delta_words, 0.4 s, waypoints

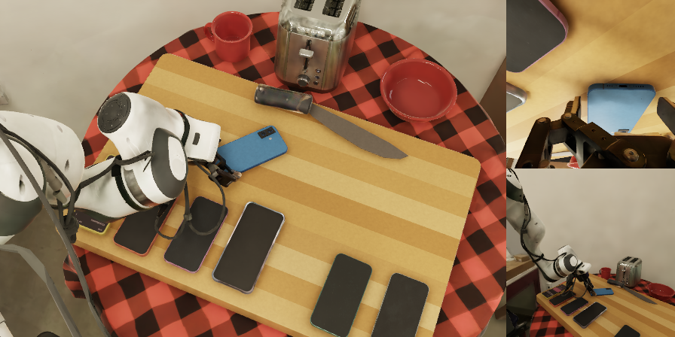R -50 1095 624, 47 85 24, -46 1 89, 88. Camera 1146, 0 88 48, 100 0 0

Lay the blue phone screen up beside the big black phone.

R left 1 up 1 near 1 tipaway 0 close 4
